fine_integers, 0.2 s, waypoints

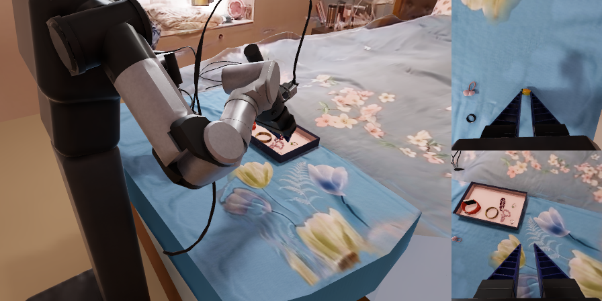R 433 -240 151, 60 16 -78, 26 -96 0, 29. L 252 49 27, 6 -34 -94, -98 -19 0, 20. Camera -190 -859 695, 47 68 -56, 83 -56 0
43326,-24014,15149,-28624,-3862,-9979,2908,25236,4901,2652,22257,-18433,3964,2020

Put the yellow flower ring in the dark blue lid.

43403,-24067,15141,-28630,-3878,-9970,2984,34923,3122,6652,24113,-15271,6252,760
